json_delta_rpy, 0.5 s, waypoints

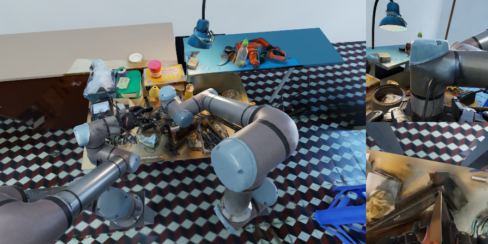R 359 51 67, -14 -3 -99, -20 98 0, 45. L 349 122 300, 45 -84 -32, -84 -51 17, 64. Camera -118 30 1006, 50 -3 -86, -8 -100 -1

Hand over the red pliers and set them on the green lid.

{"right": {"position": {"x": -1.6, "y": -0.1, "z": -12.1}, "rotation": {"roll": -0.1, "pitch": 0.0, "yaw": 0.1}, "grip": 0.53}, "left": {"position": {"x": 0.2, "y": 0.3, "z": -0.1}}}
